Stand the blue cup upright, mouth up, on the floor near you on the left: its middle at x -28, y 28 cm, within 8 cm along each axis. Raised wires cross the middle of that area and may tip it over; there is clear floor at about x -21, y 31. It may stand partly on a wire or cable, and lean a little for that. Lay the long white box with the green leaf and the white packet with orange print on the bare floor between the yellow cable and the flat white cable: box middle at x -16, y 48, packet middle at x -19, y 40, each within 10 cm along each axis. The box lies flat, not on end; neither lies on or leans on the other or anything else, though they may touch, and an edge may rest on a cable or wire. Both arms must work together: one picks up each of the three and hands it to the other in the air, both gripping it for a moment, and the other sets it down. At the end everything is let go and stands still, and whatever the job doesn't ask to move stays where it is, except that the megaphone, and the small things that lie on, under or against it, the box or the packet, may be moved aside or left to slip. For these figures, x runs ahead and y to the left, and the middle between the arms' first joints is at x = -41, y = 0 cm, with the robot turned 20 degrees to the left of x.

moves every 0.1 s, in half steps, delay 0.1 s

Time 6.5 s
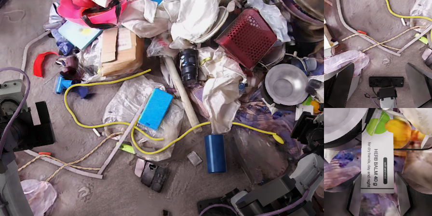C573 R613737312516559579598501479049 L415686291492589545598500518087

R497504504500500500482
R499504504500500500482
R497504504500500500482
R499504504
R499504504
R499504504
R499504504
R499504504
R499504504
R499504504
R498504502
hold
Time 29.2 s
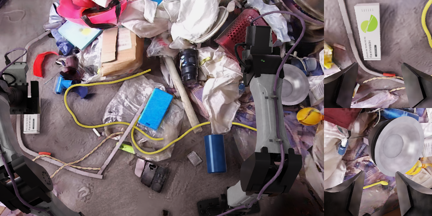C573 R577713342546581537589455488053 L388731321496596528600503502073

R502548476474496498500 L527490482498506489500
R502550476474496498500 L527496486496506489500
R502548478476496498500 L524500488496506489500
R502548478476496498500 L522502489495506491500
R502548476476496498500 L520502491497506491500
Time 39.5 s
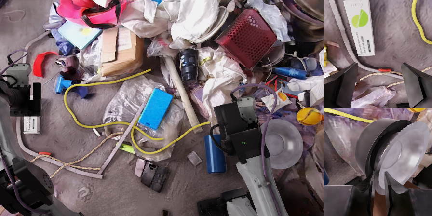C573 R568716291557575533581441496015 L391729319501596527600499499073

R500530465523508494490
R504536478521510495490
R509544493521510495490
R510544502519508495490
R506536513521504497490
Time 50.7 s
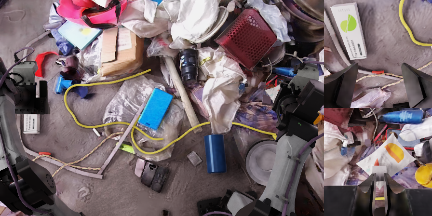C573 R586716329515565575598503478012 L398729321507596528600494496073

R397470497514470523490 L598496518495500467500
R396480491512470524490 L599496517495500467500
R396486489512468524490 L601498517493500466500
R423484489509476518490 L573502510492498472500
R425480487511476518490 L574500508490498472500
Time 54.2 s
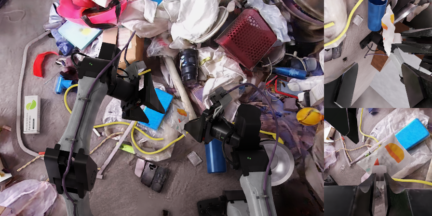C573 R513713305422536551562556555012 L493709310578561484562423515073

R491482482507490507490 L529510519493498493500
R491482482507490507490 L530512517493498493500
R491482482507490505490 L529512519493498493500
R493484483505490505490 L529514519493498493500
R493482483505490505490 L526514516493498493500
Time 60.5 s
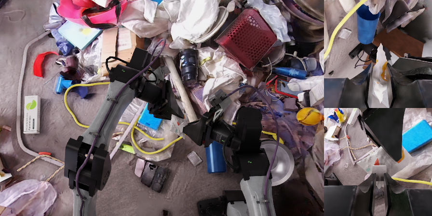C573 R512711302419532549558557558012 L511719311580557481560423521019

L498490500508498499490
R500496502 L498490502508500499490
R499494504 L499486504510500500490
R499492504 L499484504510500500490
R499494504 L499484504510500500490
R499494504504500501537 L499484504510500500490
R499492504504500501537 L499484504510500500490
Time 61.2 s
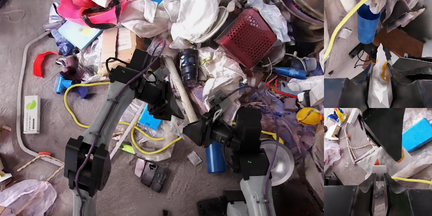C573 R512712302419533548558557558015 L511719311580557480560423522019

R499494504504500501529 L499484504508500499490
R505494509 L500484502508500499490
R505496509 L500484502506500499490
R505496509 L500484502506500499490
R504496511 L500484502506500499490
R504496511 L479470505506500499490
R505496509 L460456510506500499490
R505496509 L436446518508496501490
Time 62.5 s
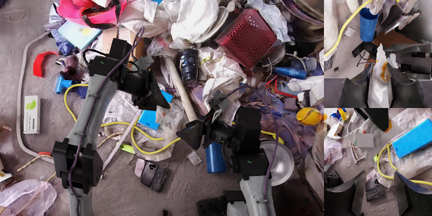C573 R511711301417532547556558560048 L500711317581558488559422520019

R508504512497508495539 L411516522492472521490
R510508512493512493539 L407520521490466523490
R510508512491514490523 L416522516490468521490
R516514511487520484500 L413524522494466521490
R522518514483528479500 L410526528496464522490
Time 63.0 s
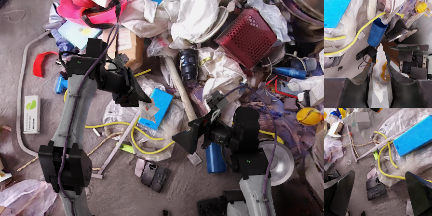C573 R510712301417533545556559559086 L486713322576565499561428532019

R526516516484530477500 L416524527497466520490
R532518515482532473500 L411524526497464520490
R536520514481534470500 L407524523497462520490
R536516512483532471500 L414522518497466518490
R541520509481532468500 L408522519497462520490
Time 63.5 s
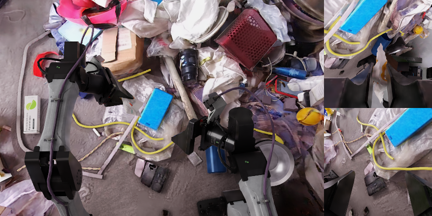C573 R511716299426548547567558546086 L470717326568572513559435548019

R546522504482534464500 L406524519497462520490
R544518503483532467500 L415524512495464517490
R549518500484532465500 L409524511497462518490
R555518497484532463500 L403524508497460520490
R553514499488528465500 L412520507497464518490
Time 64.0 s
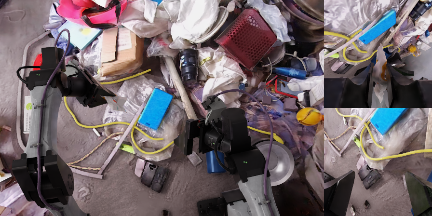C573 R515721297440565547580551532086 L456721329558578524553441561019

R558512493488528462500 L406520507497462518490
R562510490487528457500 L402522504497460520490
R558506491490526462500 L413522500495464517490
R565506489491528458500 L407522497495462517490
R572506484489528456500 L401522496497458518490
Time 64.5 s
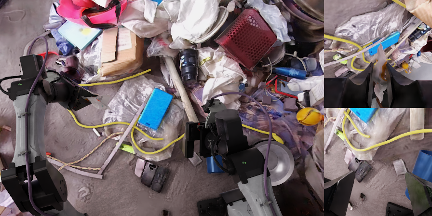C573 R520724293456578544590538521086 L441723330546582534543446573019

R567500487493526458500 L410520493497462516490
R573496486493524456500 L404520490497460518490
R578494481494524452500 L400518489497458518490
R572492484495522457500 L413518487497464516490
R574508480497520457500 L405518484497460518490
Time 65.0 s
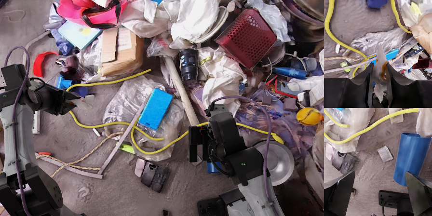C573 R527725288475588541597521513086 L426726328532586541529450582019

R579524477499520459500 L402518482497458518490
R574526480500518464500 L412518481497462516490
R566536479501516472500 L405518476497460518490
R555540485502512478500 L401518471497456518490
R548534490503510480500 L413516473497462516490
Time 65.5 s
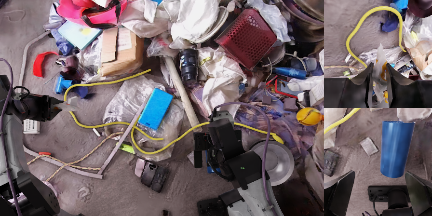C573 R534730284489592538599508509086 L413729325518588544514453587019

R540516501507510483500 L423536477497466516490
R535500512511508486500 L438552484498472514490
R532496515511508486500 L448560485498478512490
R530496515511508486500 L455554490498482512490
R530498515511508486500 L460546499500486512490
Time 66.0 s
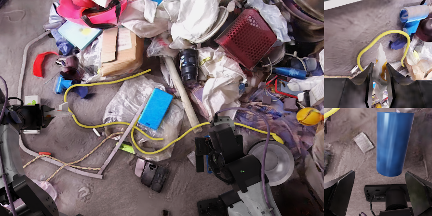C573 R536733281491593537599506508086 L404736320508589545502455589019

R530498513511508486500 L465544500500490510490
R530498513508508487500 L470544497499492508490
R528496513508508487500 L472544495497492508490
R528496513508508487500 L473542493497492508490
R528496513508508487500 L475544494495492505490
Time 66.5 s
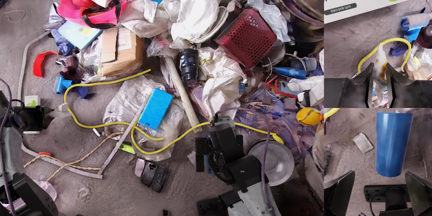C573 R536733282492592537600506507086 L403740321505588547502453588019

R528496513508508487500 L475546492493492505490
R528496513508508487500 L475548492493492505490
R528496513508508487500 L475552490493492505490
R528496513508508487500 L478550488491492503490
R524496512508506487500 L478544488491492503490
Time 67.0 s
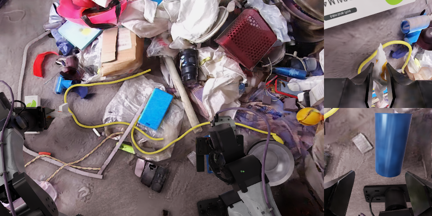C573 R537733282492592537600506507086 L403741322504587549502451587019

R519496509508504491500 L475540490491492503490
R513498506505502493500 L478540488489492502490
R510498504 L478540488489492502490
R508500503 L478540488489492502490
R506500503 L478540486489492502490
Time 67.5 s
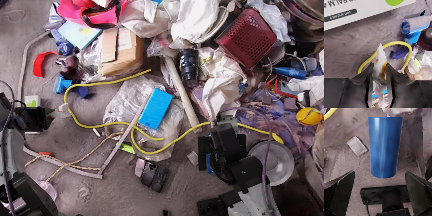C573 R539733283496591540600502505086 L403742322504587549502451587019

R506500503 L478540488489492502490
R504500501 L478540488489492502490
R504500501 L478540488489492502490
R504500501 L478540486489492502490
R506500501 L478540486489492502490
R506500501 L482536489491494503490
R504500501 L484528489493494503490
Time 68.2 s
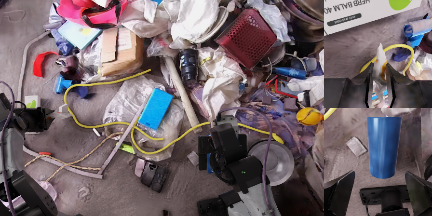C573 R539733283497591541600501505086 L402744322503588548501452588019

L485526491494494501490
L486526489494494501490
L486526489494494501490
L486526489494496501490
L488526490494496501490
L488526490494496501490
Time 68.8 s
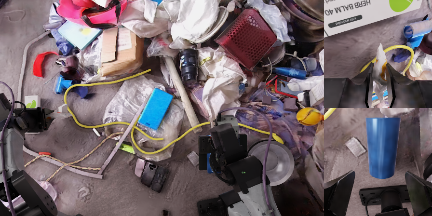C573 R540733283498591541600500504086 L401744322503588548501452588019

L488526490494496501490
L488526490494496501490
L488526490494496501490
L488526490494496501490
L488526490494496501490
L489522490494496501490
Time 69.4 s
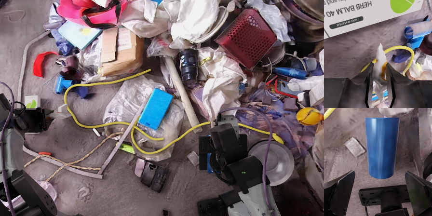C573 R540733283498591541600500504086 L401744321503588548501452588019

L493514495496498501490
L496504499
hold
hold
L498502500500500502540
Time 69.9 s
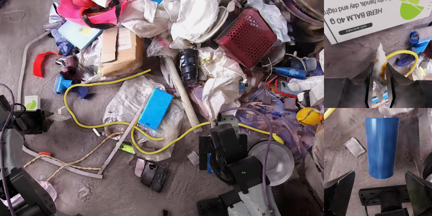C573 R540733283499591541600500504086 L400747320502589546499454589019

L498500500500500502540
L500500500500500502538
L500500500500500500508
L500500500500500500505
hold
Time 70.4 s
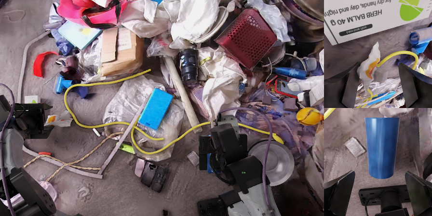C573 R540733283498591541600500504086 L400747320502589546500454589064

hold
hold
L503504482
L504508464
L507510446
L505496444
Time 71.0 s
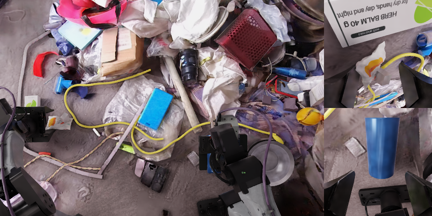C573 R540733283498591541600500504086 L400751316503590543497458590065

L504466454509504506500
L503450460513506508500
R502520500 L507426469511506506500
R506540501 L513406472510508504500
R504536501 L515418480506508501500
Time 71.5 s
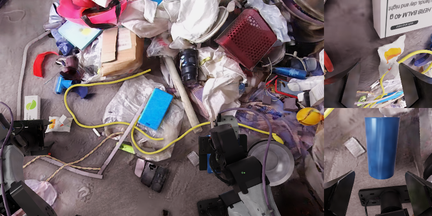C573 R540735283499591541600500504086 L400749307500590543496457590065

R503542507 L521410483499514504522
R500550514506500503500 L523404484491520507522
R500560512 L529406487484528511513
R498556514 L533414485477536518500
R493542517507498505500 L544434479468540521500
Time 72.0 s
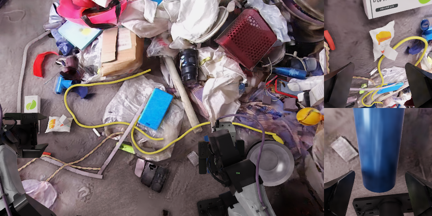C573 R542746281500592538600498504086 L400738306500591541502459591086

R493534519507498505500 L543446473462542522500
R493518517505498505500 L538458468460540522500
R493506515505498505500 L532470467458536519500
R494498513 L524480465463528514500
R495500507 L522480467467526513500
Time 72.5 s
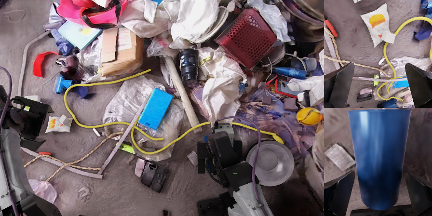C573 R541752282499591541600499503086 L406727307494596527530476592086

R495502503 L519478469472522511500
R496502501 L519474473474524512500
L518474477476522512500
L518474477476522512500
L518476477476522510500
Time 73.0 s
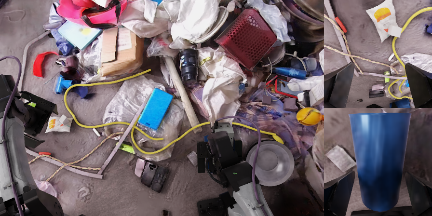C573 R541752283499591542600499503086 L408724306489598516542490590086

R496502501498498502462 L516480476481516507500
R498502502498498502462 L510484477485512506500
R498500502500498502476 L508488477487508504500
R498498502500498502484 L509486481489508502500
R498500502500498502484 L509486483491508503500
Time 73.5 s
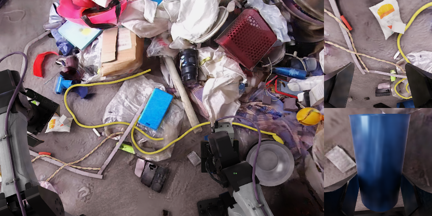C573 R541752283499591542600499504065 L409723305487599510547497588086

R496500501500498502484 L511486486492506501500
R496498501 L510486488494506501500
R496498501 L510486488494506501500
L510486488494506501500
L510486488494506501500
L510486488494506501500
L510486488494506501500
L510486488494506501500
L508488489494506501500
L506494491496504501500
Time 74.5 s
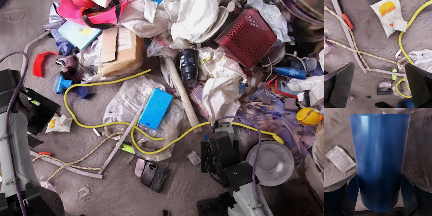C573 R541752283499591542600499504065 L410722304487599509548499588086

L503498492
L501500494
L501500496
L501500496
L501498496
L503500496
L503500496
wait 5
R501494482
R502490464
R504472454
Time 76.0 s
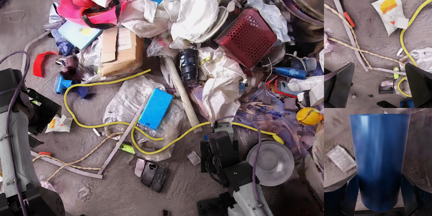C573 R541752283498591542600500505065 L410722304486599508549500587086

R504456452494504497490
R506436463492506497490
R510418479493508495490
R513416486495508493490
R510418488493502493490 L510500500499504496500
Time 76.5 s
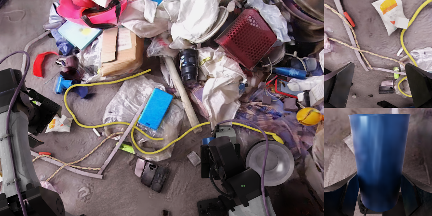C573 R538739279493589545600504507065 L410722303486599508549500587086

R506422487491498492490 L518500503499508494500
R504422488491494494490 L528498505500512490500
R489448494492480499490 L549498510503520480500
R476476498493466503490 L566496515505528472500
R467502501495454507490 L584494518506534466500
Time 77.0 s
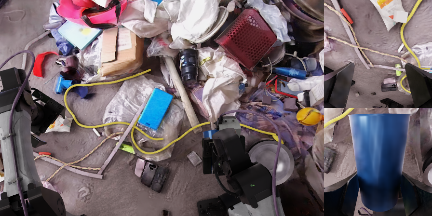C573 R537723281491588546599505509065 L413722303488599507554500584086

R460506508500450510490 L592492519506538463500
R454504519508448515490 L596488518507538459500
R451504526511446516490 L596486518507538457500
R451506528513446516490 L597482516507538457500
R451508528516444515490 L597480512507538457500
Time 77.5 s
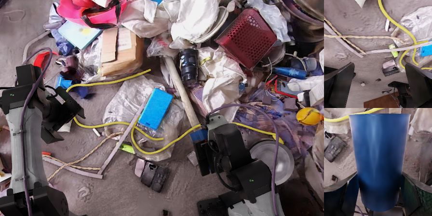C573 R531722283472586542592511539065 L430720305510599509572486568086

R451506528520444515490 L598476508508538455500
R453502529523446518490 L598474506508538455500
R452498531525448518490 L599472504508538453500
R452496531528448517490 L599468502508538453500
R453494529530448517490 L599466500508536451500
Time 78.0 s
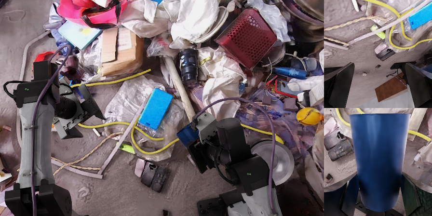C573 R524722287453578540575512565065 L446717305533594507581468549086

R455494529532448517490 L598462498508536451500
R457492527534450518490 L596458494509534449500
R455488527535450518490 L596454494507534448500
R455486525536450516490 L595452490507532446500
R458482523538452516490 L595450490507532446500
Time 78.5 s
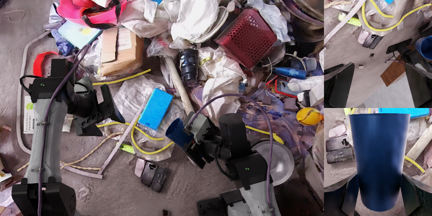C573 R518721292436567537553503585065 L462712303554584501580448528086

R460482522540454517490 L592446485507532444500
R464482518538456516490 L590444485507530444500
R472488511528468513490 L566454491505520456500
R476490508522474512490 L561458496502514462500
R479494503517480509490 L559462502502510466500
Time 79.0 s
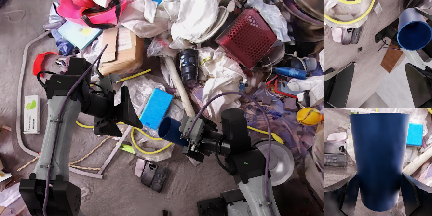C573 R513719296425556534534490593065 L475707299570571493571431512086

R484496501513484508490 L560464504501510468500
R486498502509486508490 L556468503501508470500
R488502500507488507490 L543472509500504474500
R490504498503492505490 L538476514502500478500
R490506496501492504490 L535480518501498482500
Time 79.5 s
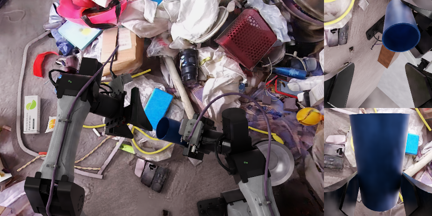C573 R512717297421551532527483595065 L483703297576563487564424506086

R490506496499494504490 L535482520503498482500
R490506496499494504490 L535484522501498484500
R490506496499494504490 L535484522501496484500
R490506496499494504490 L535484522501496484500
R490506496499494504490 L531482521501496484500
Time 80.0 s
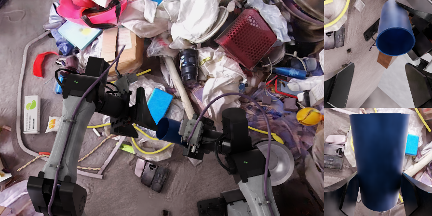C573 R511717297420551532527482595065 L487703297577563487564423505086

R491504494499496504490 L523484520501496484500
R491504494499496504490 L519484519501496484500
R492504497 L517484517501498484500
R494504497 L517484517499498484500
R495504495 L516484515498498486500
